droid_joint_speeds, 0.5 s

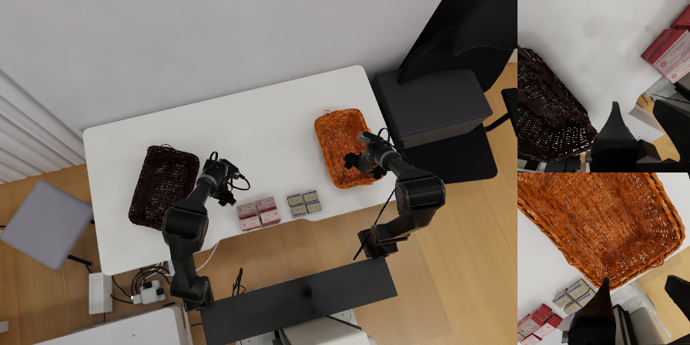R joints -5 91 -36 0 36 29, 236 -330 168, 4 -2 -100, -61 -80 -1, 71. L joints -28 111 -63 4 53 20, 274 168 147, -11 12 -99, -80 -60 2, 48. Camera -56 113 1428, 28 -8 -96, -26 -97 0

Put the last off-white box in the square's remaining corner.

[0.00, 0.00, 0.00, 0.00, 0.00, 0.00, 0.28, 0.34, -0.28, 0.33, -0.01, -0.01, 0.01, 0.52]
